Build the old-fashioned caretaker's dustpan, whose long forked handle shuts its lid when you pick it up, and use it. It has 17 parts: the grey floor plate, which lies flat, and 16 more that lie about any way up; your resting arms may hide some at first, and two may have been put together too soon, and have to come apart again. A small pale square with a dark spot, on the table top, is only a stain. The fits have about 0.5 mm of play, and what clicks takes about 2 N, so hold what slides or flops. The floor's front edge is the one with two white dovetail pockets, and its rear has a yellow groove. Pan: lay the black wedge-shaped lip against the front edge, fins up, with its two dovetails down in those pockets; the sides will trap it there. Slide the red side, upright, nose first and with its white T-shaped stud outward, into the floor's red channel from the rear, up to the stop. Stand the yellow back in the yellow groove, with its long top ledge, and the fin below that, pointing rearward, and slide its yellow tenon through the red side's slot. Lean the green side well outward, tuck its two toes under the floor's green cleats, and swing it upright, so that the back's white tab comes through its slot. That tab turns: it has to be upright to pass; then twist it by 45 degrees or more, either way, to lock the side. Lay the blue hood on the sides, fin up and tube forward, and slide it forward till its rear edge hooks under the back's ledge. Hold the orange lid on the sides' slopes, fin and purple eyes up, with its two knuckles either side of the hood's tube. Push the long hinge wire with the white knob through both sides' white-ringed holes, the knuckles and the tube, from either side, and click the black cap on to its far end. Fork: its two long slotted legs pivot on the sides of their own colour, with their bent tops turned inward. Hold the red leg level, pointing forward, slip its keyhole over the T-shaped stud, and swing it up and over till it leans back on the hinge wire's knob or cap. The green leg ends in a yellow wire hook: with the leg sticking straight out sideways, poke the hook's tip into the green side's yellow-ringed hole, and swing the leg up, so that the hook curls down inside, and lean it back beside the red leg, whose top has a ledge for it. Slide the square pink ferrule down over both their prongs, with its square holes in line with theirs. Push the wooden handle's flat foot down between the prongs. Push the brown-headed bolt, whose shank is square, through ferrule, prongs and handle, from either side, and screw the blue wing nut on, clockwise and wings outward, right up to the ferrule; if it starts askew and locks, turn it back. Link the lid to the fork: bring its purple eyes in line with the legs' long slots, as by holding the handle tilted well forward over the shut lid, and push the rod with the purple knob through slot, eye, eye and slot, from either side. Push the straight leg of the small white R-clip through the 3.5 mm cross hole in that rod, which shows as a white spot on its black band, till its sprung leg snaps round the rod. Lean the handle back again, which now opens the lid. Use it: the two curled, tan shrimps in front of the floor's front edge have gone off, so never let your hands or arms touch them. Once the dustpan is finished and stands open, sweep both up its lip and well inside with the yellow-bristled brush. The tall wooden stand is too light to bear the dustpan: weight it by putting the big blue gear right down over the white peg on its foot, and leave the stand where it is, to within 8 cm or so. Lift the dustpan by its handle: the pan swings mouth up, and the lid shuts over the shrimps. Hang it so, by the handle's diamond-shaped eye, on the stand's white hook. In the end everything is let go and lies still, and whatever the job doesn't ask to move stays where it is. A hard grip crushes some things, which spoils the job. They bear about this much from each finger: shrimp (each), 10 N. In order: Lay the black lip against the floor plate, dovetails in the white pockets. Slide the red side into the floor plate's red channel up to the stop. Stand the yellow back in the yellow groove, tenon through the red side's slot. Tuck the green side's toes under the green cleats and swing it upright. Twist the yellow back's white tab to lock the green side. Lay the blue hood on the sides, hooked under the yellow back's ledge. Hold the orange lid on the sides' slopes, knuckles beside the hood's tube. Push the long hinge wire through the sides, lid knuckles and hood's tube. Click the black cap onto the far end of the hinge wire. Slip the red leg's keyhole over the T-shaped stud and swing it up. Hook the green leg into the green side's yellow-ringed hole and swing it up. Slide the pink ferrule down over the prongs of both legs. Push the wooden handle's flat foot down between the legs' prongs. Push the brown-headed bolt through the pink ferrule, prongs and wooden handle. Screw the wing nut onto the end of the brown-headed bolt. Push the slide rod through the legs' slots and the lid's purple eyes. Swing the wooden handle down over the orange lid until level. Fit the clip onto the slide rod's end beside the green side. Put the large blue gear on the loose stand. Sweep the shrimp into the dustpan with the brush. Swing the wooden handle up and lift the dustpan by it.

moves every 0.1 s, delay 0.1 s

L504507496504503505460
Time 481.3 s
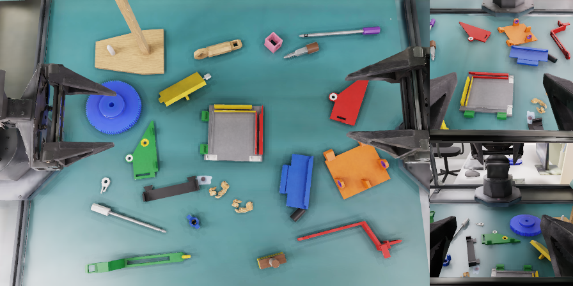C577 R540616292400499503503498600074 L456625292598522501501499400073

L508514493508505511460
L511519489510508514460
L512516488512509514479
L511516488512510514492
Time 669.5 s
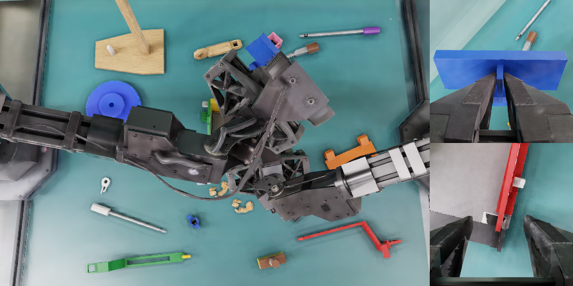C577 R514686285490586551598501518044 L516627313541554573569534436004

R467492515514490502500 L502515521485491499497
R475493513511491502500 L503512514489493499497
R483500511508492501500 L502513517488492499497
R487507511507493500500 L502516516485491499497
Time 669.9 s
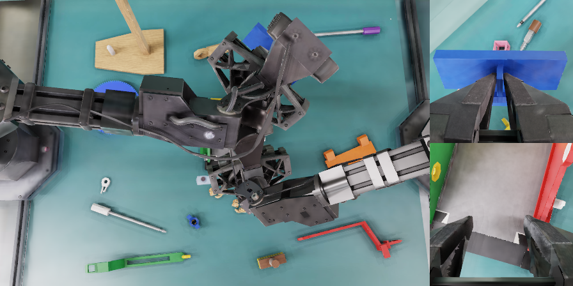C577 R507686289486580559597500523044 L516631318535563569575526439004

R490511510505495500500 L501518516482490499497
R493512508503496500500 L500519518481489499497
R495511505502497501500 L499519515480489499497
R496512504 L500519511480489499497
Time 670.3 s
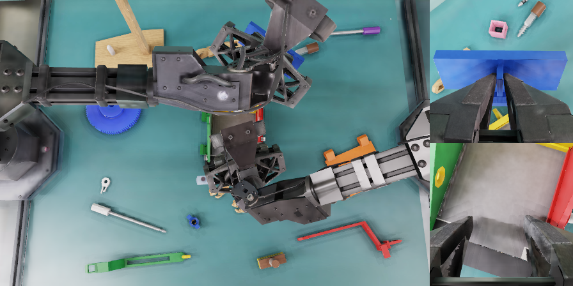C577 R504689291483577562596500527044 L515639325526578557583512446004

R499511503 L500517507480490499497
R501510503 L500517505480491498497
R502509503500498497500 L501516503480491498497
R502509502500498497500 L501515501480491498497
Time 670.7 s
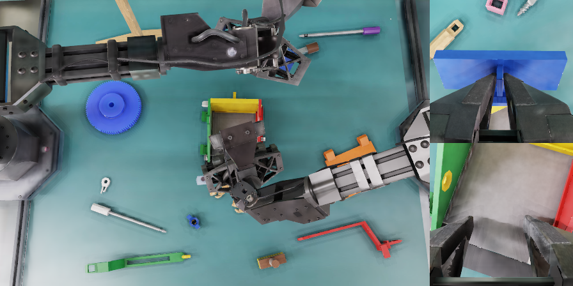C577 R503690291481576562596501528043 L514646328520590539590499456004

R502509502 L501514499480491498497
R502509502500498497500 L501513498480491498497
R503509502500498497500 L501512496479491499497
R503509502 L501511494479491499497
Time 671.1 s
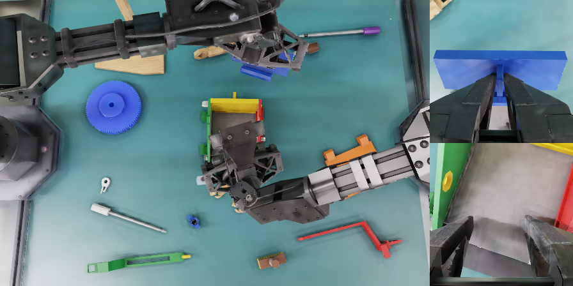C577 R503690291481576562596501527043 L513652328517596522594491466004

R503509502500498497500 L500511492479491499497
R503510502500498497500 L499511490479491499497
R503510502500498497500 L497511488479490501497
R503509502500498497500 L495511487481491502497
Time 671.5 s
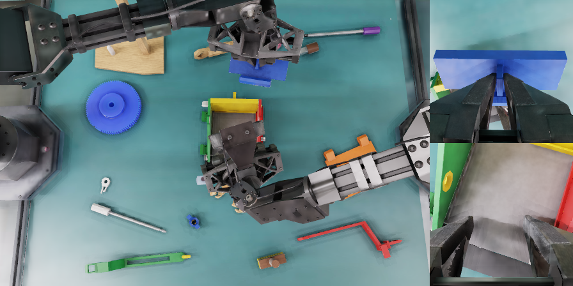C577 R503690291481576562596501527043 L512657327515599500597485480004

R503509502500498497500 L496509488486494502497
R503510502500498497500 L496508489490496502497
R503509502500498497500 L495508489492497503497
R503510502500498497500 L494508489493497503497
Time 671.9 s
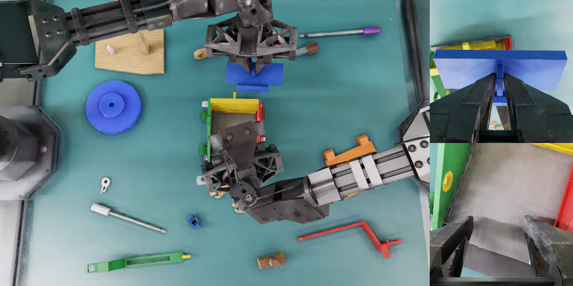C577 R503690291481576562596501527043 L509660324513598486598486489004

R503510502500498497500 L494507490494497503497
R503510502500498497500 L495506491494497502497
R503509502500498497500 L496505492495498502497
R503509502500498497500 L495505492495498502497
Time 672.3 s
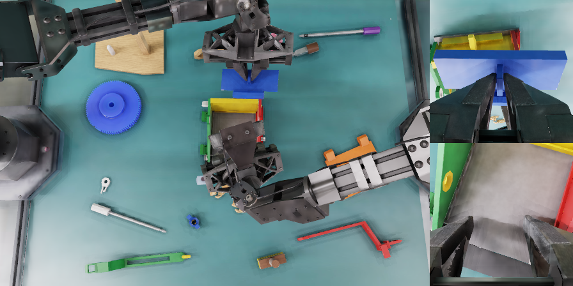C577 R503690291481576562596501527043 L508662322510598482599488492004

R503510502500498497500 L496504493495498502497
R503510502500498497500 L498502494496499501497
R503509502500498497500 L500500496
R503509502500498497500 L500500496
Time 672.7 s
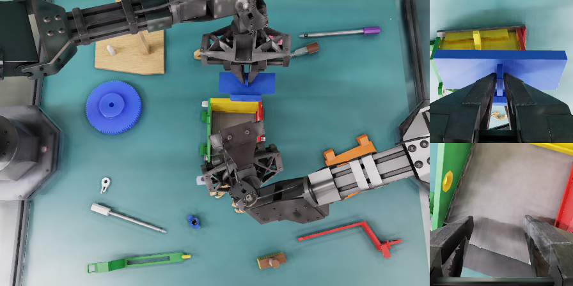C577 R503690291481576562596501527043 L506663321509597479599490494004

R503509502500498497500 L501500496
R503510502500498497500 L501501496
R503510502500498497500 L501501496
R503509502500498497500
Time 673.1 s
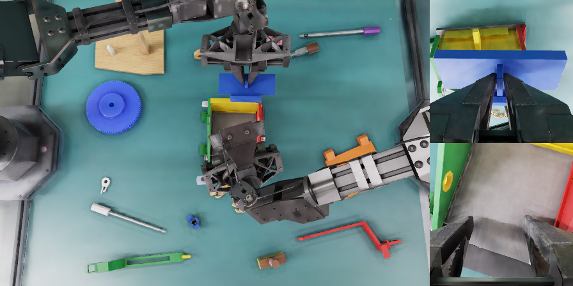C577 R503690291481576562596501527043 L506663321509597478599490494004

R503509502500498497500
R503509502500498497500
R503510502500498497500
R503510502500498497500
R503510502500498497500
R503510502500498497500
R503509502500498497500
R503509502500498497500 L495503498499499502497
R503509502500498497500 L492506495499499504497
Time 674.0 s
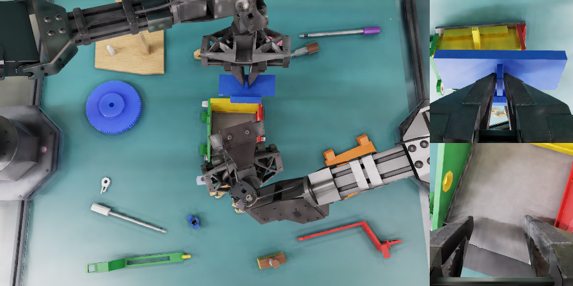C577 R503690291481576562596501527043 L506664320508597477599490495004

R503510502500498497500 L491507495498498504497
R503510502500498497500 L492506495498499503497
R503509503500498497500 L493504496499499503497
R503509502500498497500 L494503496
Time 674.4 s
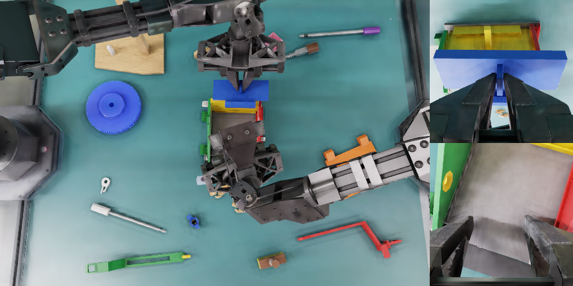C577 R503690291481576562596501527043 L503667319504597475600495497004

R503510502500498497500 L494502496499500502497
R503510502500498497500 L495501495499500502497
R503510502500498497500 L496499496
R503509502500498497500 L498498497
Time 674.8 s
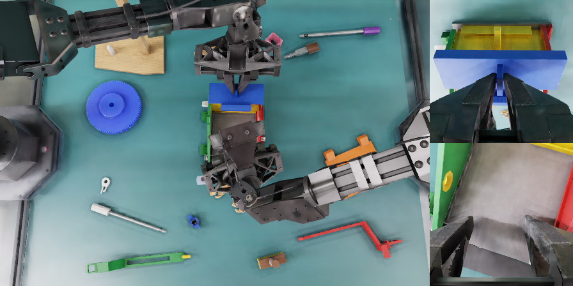C577 R503690291481576562596501527043 L501669318501597474600499498004

R503509502500498497500 L500497498
R503509502500498497500 L500495498
R503510502500498497500 L501495498
R503510502500498497500 L501495498
R503510502500498497500 L501495499
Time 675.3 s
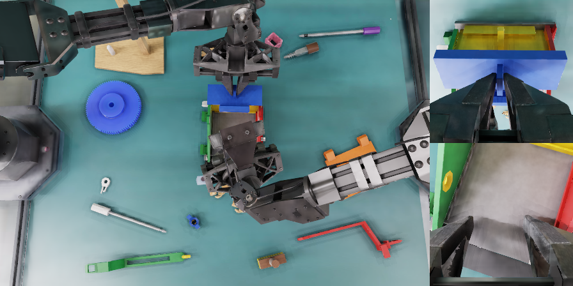C577 R503690291481576562596501527043 L501669318500597474600499498004

R503510502500498497500 L501496500
R503509502500498497500 L500496500
R503509502500498497500 L500497500
R503509502500498497500
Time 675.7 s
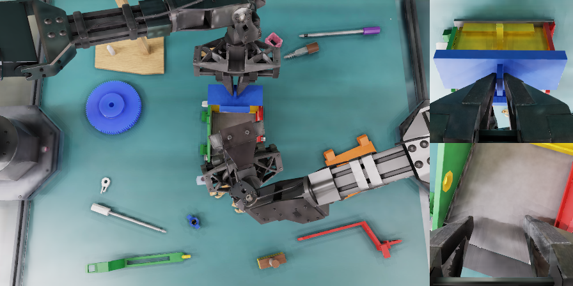C577 R503690291481576562596501527043 L501668317501597474600499497004

R503509502500498497500
R503510502500498497500
R503510502500498497500
R503510502500498497500 L500506498499500501497
R503509502500498497500 L500510496
R503509502500498497500 L500511496
R503510502500498497500 L500513497498500501497
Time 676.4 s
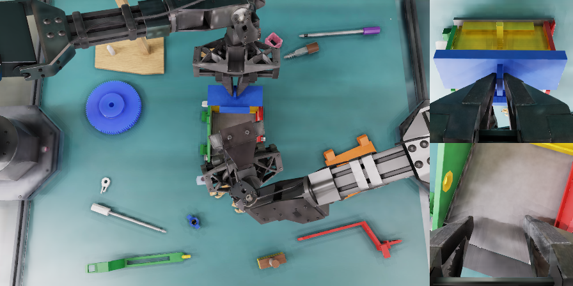C577 R503690291481576562596501527043 L501669317501597474600498497004

R503510502500498497500 L500514497
R503510502500498497500 L500515498
R503509502500498497500 L499515499
R503509502500498497500 L499516499
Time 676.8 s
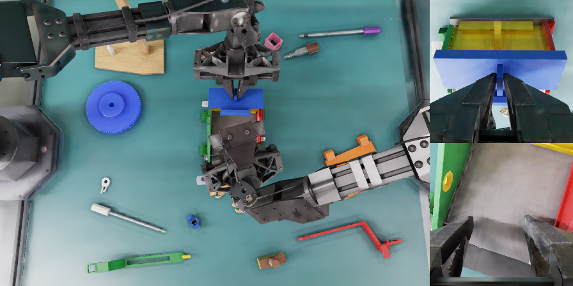C577 R503690291481576562596501527043 L501670316502596473600498498004

R503510502500498497500 L499518499
R503510502500498497500 L499518499
R503509502500498497500 L499515499
R503509502500498497500 L499512499
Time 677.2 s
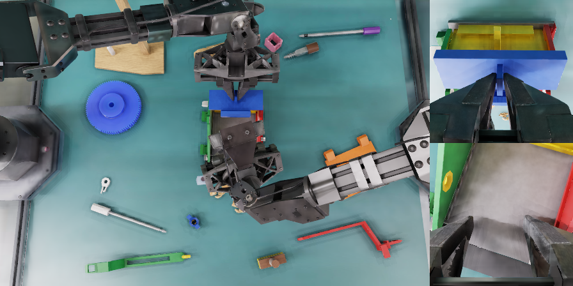C577 R503690291481576562596501527043 L501672316502596473600498499004

R503509502500498497500 L498512499
R503510502500498497500 L498511499
R503510502500498497500 L499511499
R503510502500498497500 L499508499
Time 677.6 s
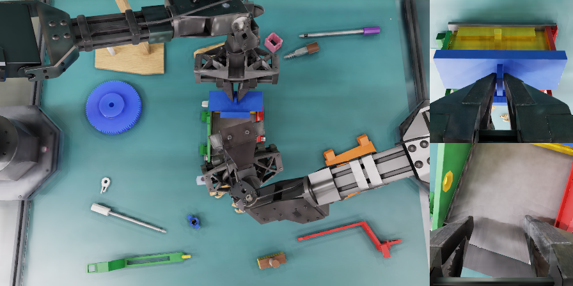C577 R503690291481576562596501527043 L501674316501596473600499498004

R503509502500498497500 L499505500
R503509502500498497500
R503510502500498497500
R503510502500498497500
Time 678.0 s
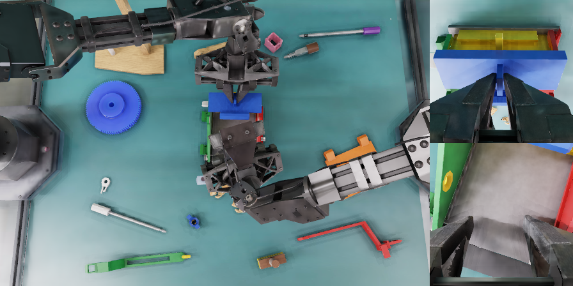C577 R503690291481576562596501527043 L501675315500596472600499498004

R503509502500498497500
R503509502500498497500
R503509502500498497500
R503510502500498497500
R503510502500498497500 L500501498
R503510502500498497500 L500501495
R503509502500498497500 L499501492
R503509502500498497500 L499500489
R503510502500498497500 L499501490
R503510502500498497500 L499501491
R503509502500498497500 L500501492
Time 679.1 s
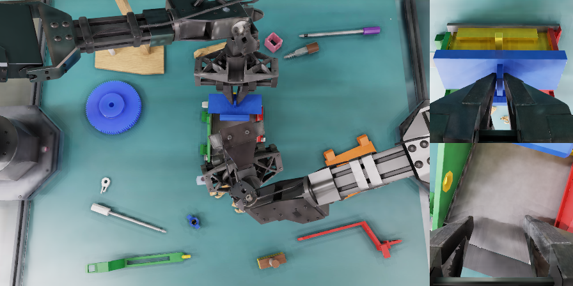C577 R503690291481576562596501527043 L501675315501596472600498498004

R503509502500498497500 L500501492
R503510502500498497500 L500501492
R503510502500498497500 L500501492
R503510502500498497500 L500501492
R503509502500498497500 L500500493
R503509502500498497500 L499501493
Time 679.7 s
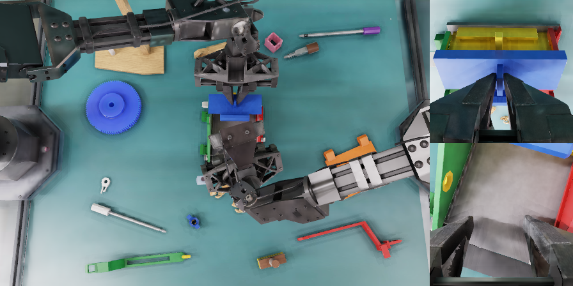C577 R503690291481576562596501527043 L501675314501596472600499498004

R503509502500498497500 L500501493
R503510502500498497500 L500501493
R503510502500498497500 L500500493
R503510502500498497500 L500501493
R503509502500498497500 L500501494
R503509502500498497500 L500501494
R503509502500498497500 L500500494
R503510502500498497500 L500501494
R503510502500498497500 L499501497
R503509502500498497500 L499501499
R503509502500498497500
R503509502500498497500 L499501499499501500497
R503510502500498497500 L498501496
R503510502500498497500 L498502494
R503510502500498497500 L499501494
R503509502500498497500 L499501495
R503509502500498497500 L499501495
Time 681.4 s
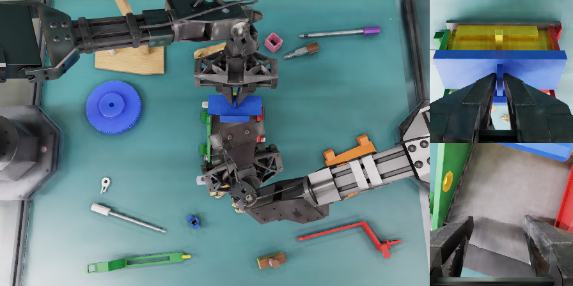C577 R503690291481576562596501527043 L501675314501596472600498499004

R503509502500498497500 L499501495
R503510502500498497500 L499501495
R503510502500498497500 L499501495
R503509502500498497500 L499501495
R503509502500498497500 L500500496
R503510502500498497500 L500500496
R503510502500498497500 L499501495
R503510502500498497500 L499501495
R503509502500498497500 L499501496
R503509502500498497500 L500501496
R503510502500498497500 L500501496
R503510502500498497500 L499500499
R504510503500498497500 L498500501500500500497
R503509502500498497500 L498501501
R503509502500498497500 L499501502499500499497
R503510502500498497500 L499501499
R503510502500498497500 L498501496
R503510502500498497500 L498501496
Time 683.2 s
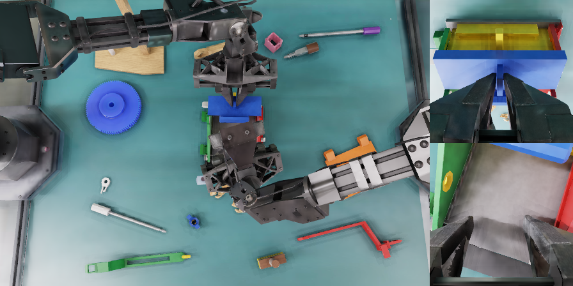C577 R503690291481576562596501527043 L501675314503596471600497499004

R503509502500498497500 L499501497
R503509502500498497500 L499501498
R503509502500498497500 L499501498
R503510502500498497500 L499500498
R503510502500498497500 L499501498
R503510502500498497500 L499501498
R503509502500498497500 L499501498
R503509502500498497500 L499501498
R503510502500498497500 L499501498
R503510502500498497500 L499501498
R503510502500498497500 L499501498
R503509502500498497500 L499501498
R503509502500498497500 L499501498500501501518
R503509502500498497500 L499501498500501501517
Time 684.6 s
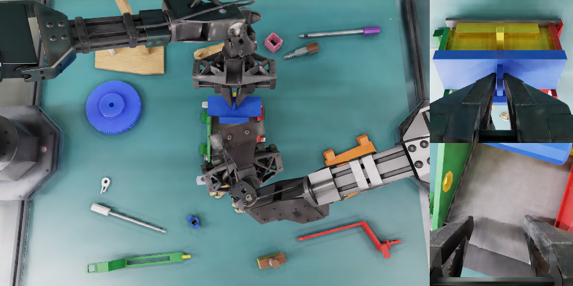C577 R503690291481576562596501527043 L500675313503596471600497499006

R503510502500498497500 L500500499500500501512
R503510502500498497500 L501499503
R503509502500498497500 L501499506
R503509502500498497500 L501499505
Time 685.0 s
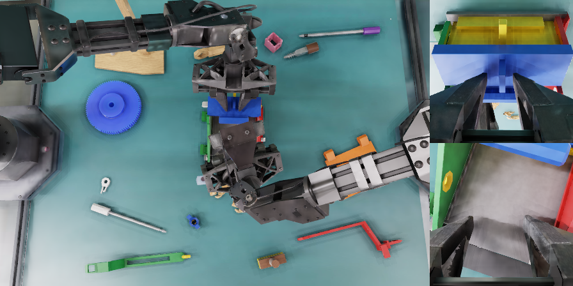C577 R503690291481576562596501527043 L500676311501595470600498497021

R503510502500498497500 L502499504
R503510502500498497500 L502491507
R503509503500498497500 L502483510
R503509502500498497500 L502476511500499498500
R504510502500498497500 L502472511
R503510502500498497500 L502477507
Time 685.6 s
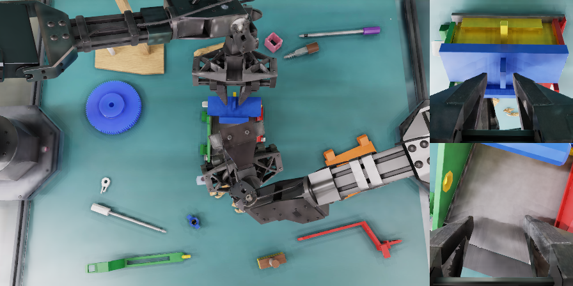C577 R503690291481576562596501527043 L500672314500595470600500498021

R504510503500498497500 L502481504501499497500
R504510503500498497500 L502485502501500497500
R504510503500498497500 L503486501501500497500
R504510502500498497500 L503487501501500497500
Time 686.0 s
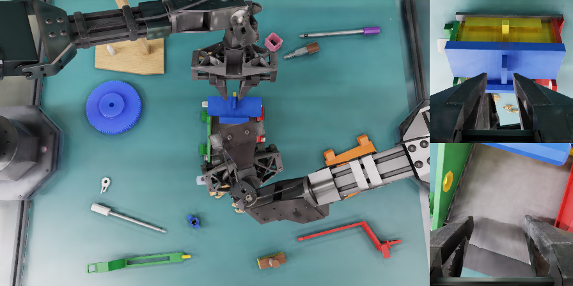C577 R503690291481576562596501527043 L500670315499595470600500498021

R504510502500498497500 L503487501501500497500
R504510503500498497500 L502490501
R504510503500498497500 L501494500
R504510502500498497500 L500497500
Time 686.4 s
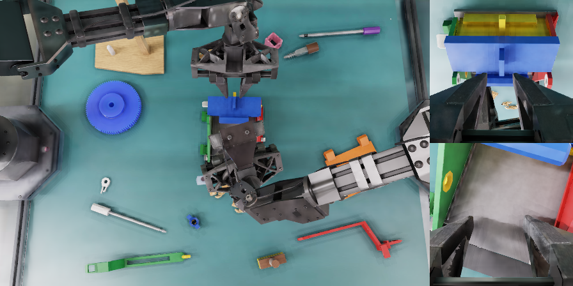C577 R503690291481576562596501527043 L500667316502595470600498498021

R504510502500498497500
R503510502500498497500
R504510502500498497500
R504510502500498497500
R504510502500498497500
R503500500
R503489498500499499500
R505478494500500500478
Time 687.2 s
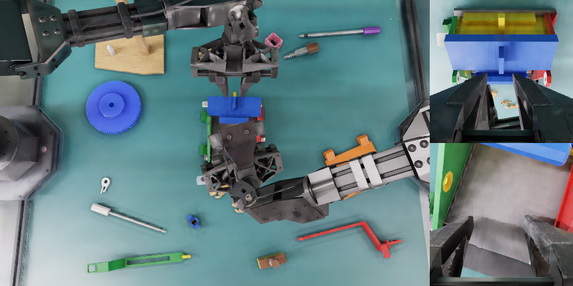C577 R503690291482577562596501527044 L500667316502596470600497498021

R505467491500499501478
R516459481497497501488
R528457472495495501500
R536466472495494500500
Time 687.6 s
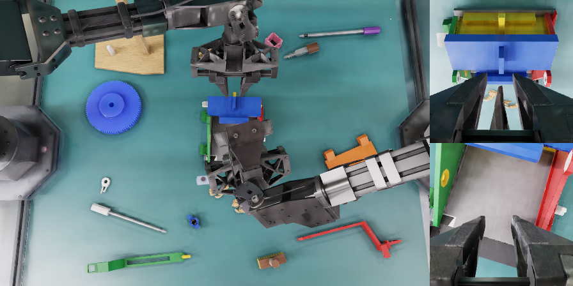C577 R507682288484579560597501525022 L500667316502596470600497498021

R537476475495494499500
R537482479495495498500
R525487488497496498500
R526490489498495498500
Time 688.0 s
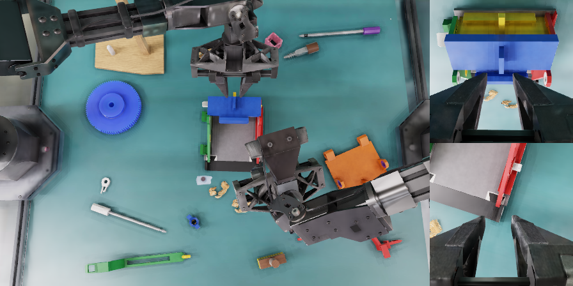C577 R519674279483583553596502527022 L500667316502596470600498498021

R533492488497495498500
R538491484496494498500
R527493489497495499500
R528495492497496499500
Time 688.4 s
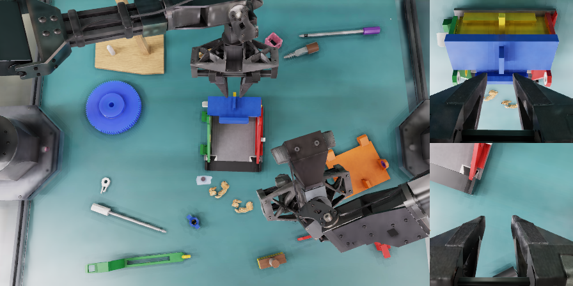C577 R530672274484586548596502530022 L500667316502595470600498498021

R534497492497496498500
R540497489496495498500
R529499492497495499500
R529501495497496498500
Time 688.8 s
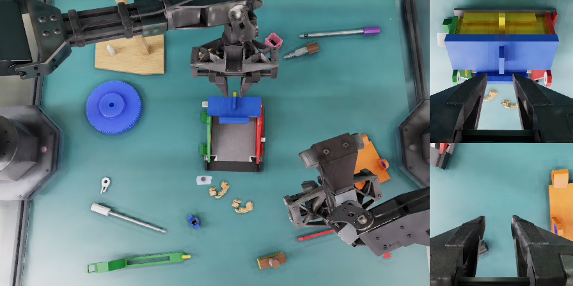C577 R541671270485589543595501532022 L500667316502595470600498498021

R534504496497496497500
R541504494496495497500
R530503496497496498500
R529506499497496498500
